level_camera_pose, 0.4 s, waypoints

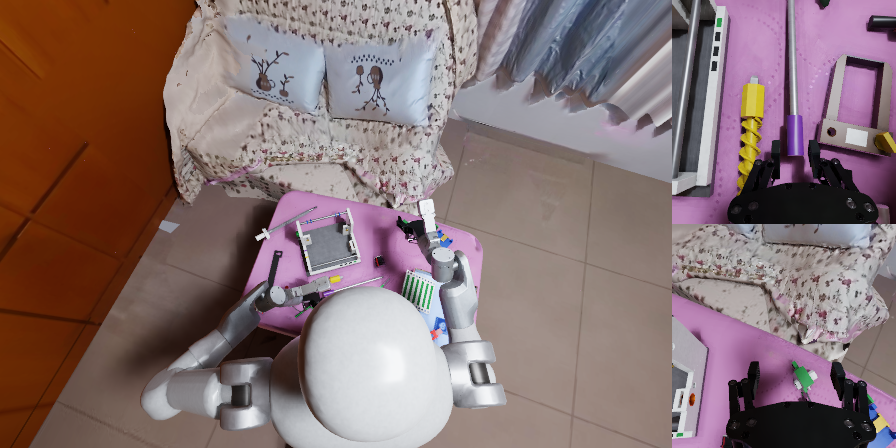R 238 1034 438, -15 57 81, 98 -1 19, 69. L -65 1222 218, 61 77 20, 30 1 -95, 27. Camera 1262, -1 93 37, 100 2 0
R560759360485557581598499519069 L484805304561577520530501405027

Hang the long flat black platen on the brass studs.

L473799305555580525543498410041
